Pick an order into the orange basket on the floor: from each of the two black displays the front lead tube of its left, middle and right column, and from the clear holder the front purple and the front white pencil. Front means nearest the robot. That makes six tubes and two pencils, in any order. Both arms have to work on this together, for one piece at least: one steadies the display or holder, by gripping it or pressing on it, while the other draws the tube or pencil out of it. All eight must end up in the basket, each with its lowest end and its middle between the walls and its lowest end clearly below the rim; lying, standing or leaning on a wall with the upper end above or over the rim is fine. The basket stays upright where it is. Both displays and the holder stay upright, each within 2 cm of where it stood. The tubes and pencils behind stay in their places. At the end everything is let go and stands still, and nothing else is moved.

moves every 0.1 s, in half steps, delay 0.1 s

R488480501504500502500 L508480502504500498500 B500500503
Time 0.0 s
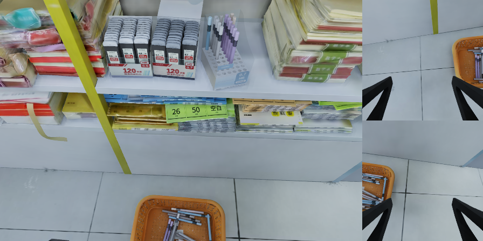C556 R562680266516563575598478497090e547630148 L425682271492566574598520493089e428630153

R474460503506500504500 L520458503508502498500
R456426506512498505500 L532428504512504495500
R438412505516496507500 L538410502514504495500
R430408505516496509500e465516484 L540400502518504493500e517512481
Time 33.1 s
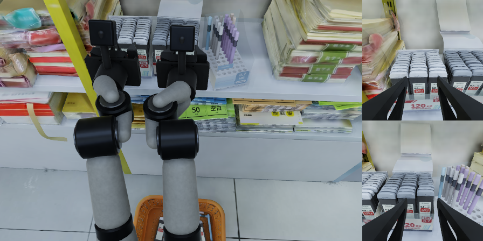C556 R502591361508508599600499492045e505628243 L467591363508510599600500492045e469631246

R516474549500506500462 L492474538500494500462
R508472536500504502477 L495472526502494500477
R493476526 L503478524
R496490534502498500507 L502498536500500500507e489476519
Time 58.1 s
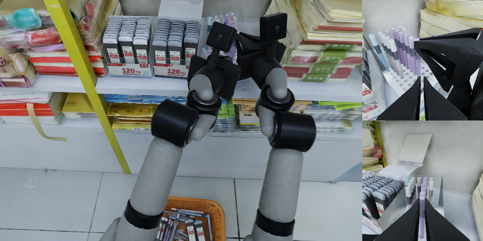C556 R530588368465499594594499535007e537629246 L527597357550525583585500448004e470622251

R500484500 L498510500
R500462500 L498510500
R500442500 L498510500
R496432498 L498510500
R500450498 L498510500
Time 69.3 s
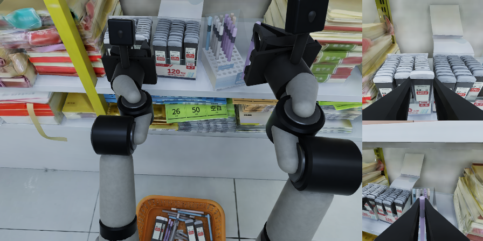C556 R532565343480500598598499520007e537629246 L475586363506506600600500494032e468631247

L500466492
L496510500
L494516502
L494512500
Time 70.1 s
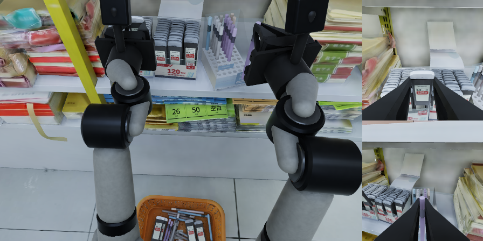C556 R532565343480500598598499520007e537629246 L476576361507504600600499493032e469626249

hold
hold
hold
hold
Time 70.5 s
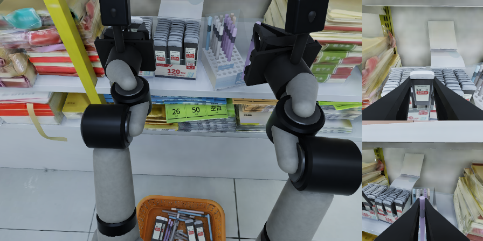C556 R532565343480500598598499520007e536629246 L476577361507504600600499493032e469627249

hold
R492514494494508500500 L499498470
R483526487490512498500 L497494440
R484518491494506498500 L502494456
R492534492490508498500 L498520466494504502500
R489560488486512499500 L498548456488510503500
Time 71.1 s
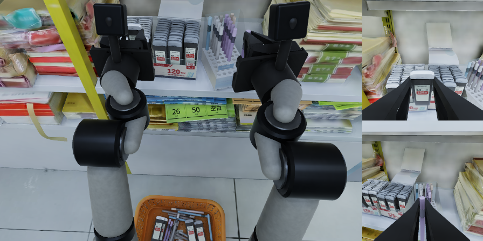C556 R529569341485505599599499515007e534630245 L476576353507505600600499493032e467631247

R477574485484512499500 L499558446486516501500
R490546492488508501500 L504538468492512500500
R500546498492502500500 L505540482494508502500
R498558498494500498500 L509556484490510500500
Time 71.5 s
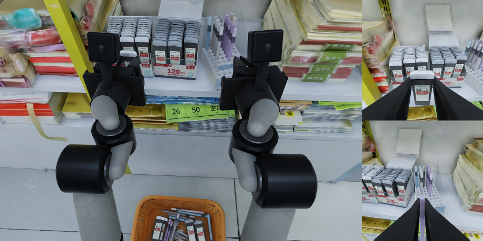C556 R525581339491515598600499509007e531635242 L473586346512513598599500488032e463637243

R500580498490502498500 L509572480488510501500
R500558500492502498500 L505550488492506500500
R502550500496502498500 L508550494494506500500
R498558500496500498500e517526473 L508558496492504500500
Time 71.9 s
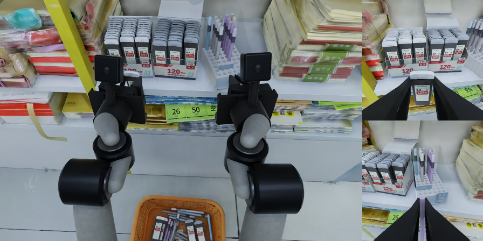C556 R525592339491520598600500509007e531640238 L473597343515520597599500484032e460642238

R496580500490498498500e516530467 L508572496490504500500
R502558502492500498500 L508550498494504500500
R500558502494500498500 L508548500496504500500
R494568500494498498500 L512560499494506500500
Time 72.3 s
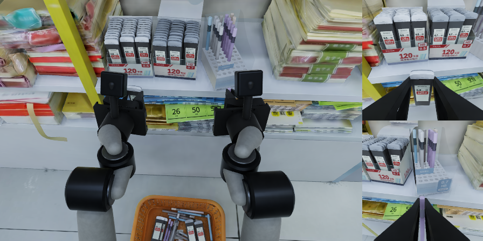C556 R525603339491524597600500509007e533644233 L473608342516525596599500484032e459646234

R496582500490498498500 L512576497490506500500
R500564502490500498500 L508556498492504500500
R498556502494500498500 L510548498494504500500
R494564502494498498500 L512554499494504500500
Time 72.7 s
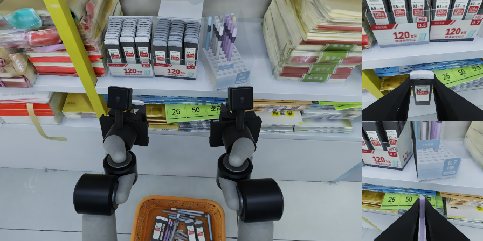C556 R524615339490529595599500510007e533648228 L473620342516531594599500483032e458649229

R496584500490498498500 L512572497492506500500
R500564500490500498500 L510556498492504500500
R498556500492498498500 L508552496492504500500
R494564500492498498500 L508556496492504500500
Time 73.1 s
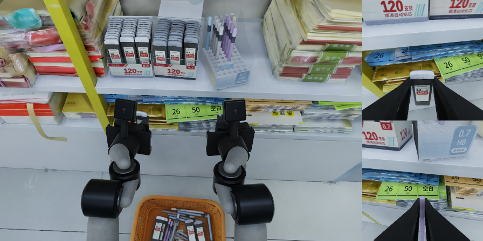C556 R523627339490534594599500511007e533651224 L473632342517536592598500482032e457652226

R494580498490498496500 L510572494490504500500
R496564496492498498500 L510558494492504500500
R498556494492500498500 L510550492490504500500e488508491
R496566492490498498500 L510556492488504501500
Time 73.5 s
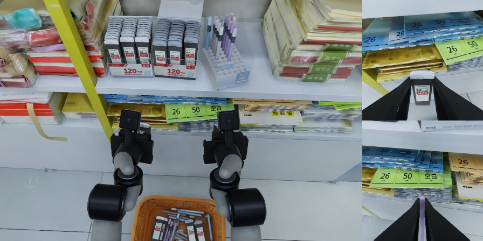C556 R522639338490539592599500511007e534653220 L474644340518542589598500480032e456654222

R494580492488498497500 L506568490486500503500
R498562492490500496500 L506548492492500502500
R495556488488498499500 L505550486490500502500
R495564486486500499500 L507558482486502503500
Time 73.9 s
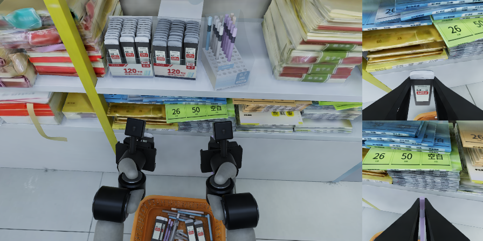C556 R521651336489545588599500512007e533655217 L475654338518549585598500479032e455655221

R495580484484500497500 L509572480482502503500
R495562486488500497500 L505552484486500503500
R499558482486500497500 L507548482486500503500
R499564478484500497500 L511558477484500503500
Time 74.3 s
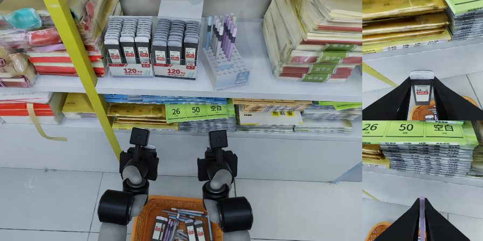C556 R520662334489553584599500513007e533656215 L476666335518558580598499479032e455656219

R495576476480500497500 L511570473480500505500
R497558482486500497500 L507550480486500503500
R499556480486500497500 L507544482486500503500
R497564476484500497500 L509554476482500505500
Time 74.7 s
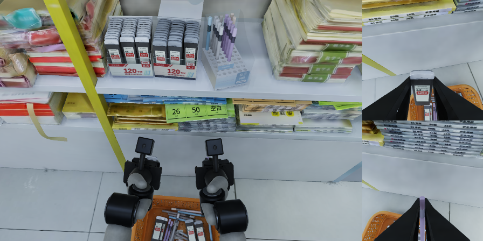C556 R519673330490561578599500513007e533656213 L477677330516567572598499479032e455656217

R497578470480500495500 L509568470478500505500
R497558478486500497500 L509540482488500503500
R497552478486500497500 L507542480488500503500
R497562474482500497500 L509552474482500503500
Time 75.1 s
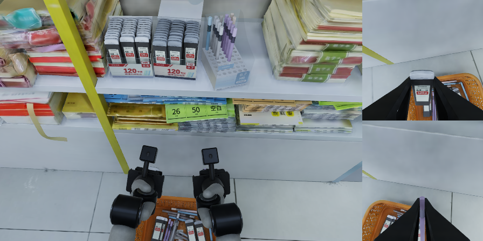C556 R518685325491569571599500513007e532657212 L477687326514575564598500479032e456656217

R494574468478500495500e484504493 L510566465478500505500
R497550478486500497500e484504495 L509542478486500503500
R489548476486500501500 L509540478486500503500
R489560471482500501500 L509550472482500503500
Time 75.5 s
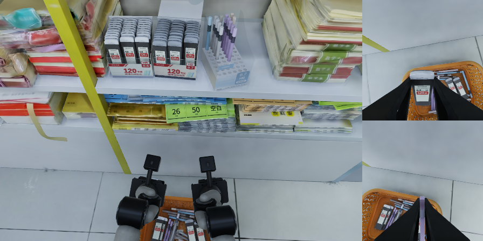C556 R518695321494577563599498512007e530657211 L478698320512583554598500478032e457656216

R490572462480500499500 L508562464478500505500
R497552472486500499500 L505538478486500505500
R497550474486500497500 L507536476486500503500
R497558470482500497500 L506548468482500505500
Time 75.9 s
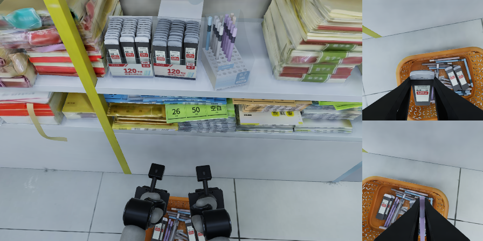C556 R516706315493584554599500513007e528658210 L479708314510590543598499478032e458656217

R494568462478500497500 L508560460478500505500
R499544476486500497500 L507536476486500503500
R499540478488500497500 L505532480488500503500
R499544476488500497500 L505536478486500505500
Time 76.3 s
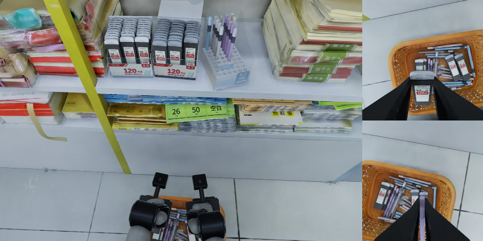C556 R514717309494590544599500513007e527658210 L481718307508594532597499477032e460656217

R499546474486500499500 L505538474484500505500
R501536480488502499500 L503528482488498503500
R501530484490502498500 L504518492492498502500
R503524488492502496500 L504514494494500502500
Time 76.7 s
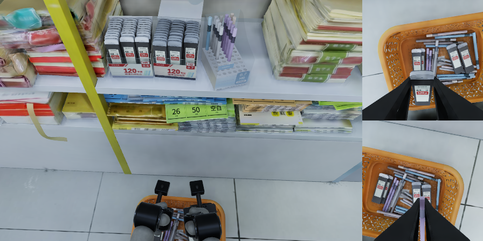C556 R513724304494593536599500514007e526657211 L481726301506597522598499478032e461655218

R506514496 L504506500
R506512498 L502504500
R506512496498500498500 L504506500498500500500
R506518492496500498500 L504510496496500500500
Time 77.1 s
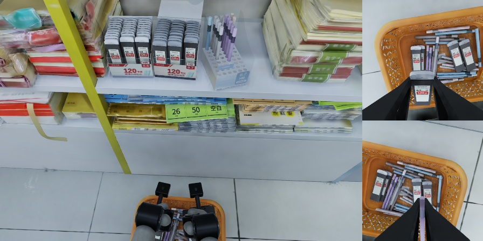C556 R512727302495594533599500514007e525657212 L481728300505598519597499478032e462655219

R506518492494500498500 L504510496496500502500
R506516494 L504506500498500502500
R506510500e488500503 L504504502
R504506502e488500503 L502500504
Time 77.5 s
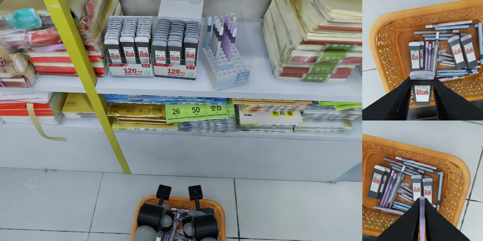C556 R513729301497595531599499514007e525657212 L481730298504599516597499478032e462655220

R498506500 L502498506
R498506498 L502498506
R498506498 L502498506
R498504500 L502498506
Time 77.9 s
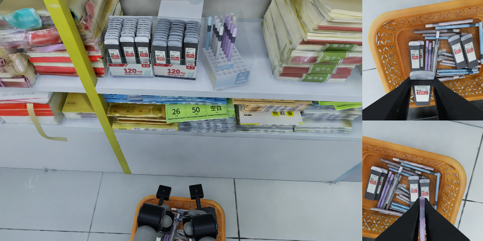C556 R514729301498595531599497514007e524657212 L481730297504599515597499478032e462655220

R498504500 L502498506
R500504500 L502498506
R500504498
hold
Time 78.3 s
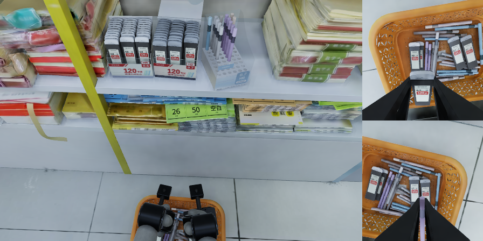C556 R514729301497595531599498514007e524657212 L482730298504599516597499478032e462654220

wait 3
R494532502 L494530500
R490558502 L490554500
R494546496 L492544494
R500534502 L498536494
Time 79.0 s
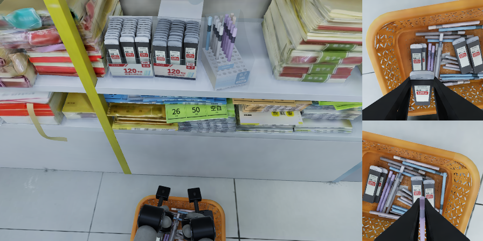C556 R511738300496595530599500514007e523656214 L480736298503599516598501478032e462654222

R503530512 L502534504
R504536504 L504536500
R504526504 L504526498
R505514516506500498500 L506516510504500496500
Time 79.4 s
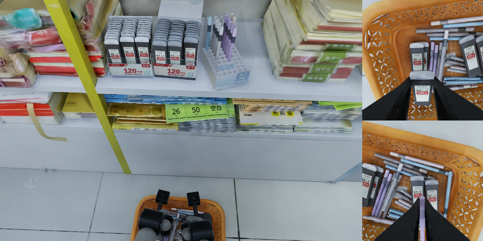C556 R511745299495595530599501514007e522655216 L479743298503599516598501478032e463653224

R505506526510500500500 L505512518510500496500
R505506522510500500500 L505512514510500496500
R505508516510500498500 L504514508508502496500
R503508514510500500500 L502516504506500496500
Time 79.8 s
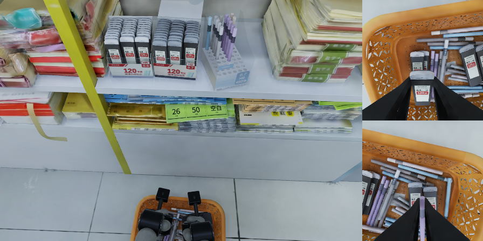C556 R512747303495593535599500513007e522654218 L480745302504597523598501478032e463652225

R503508514508500500500 L502514506506500496500
R505508514508500498500 L502514506506500498500
R502504510 L504510502
R502498508502500498515 L502506498500500498514
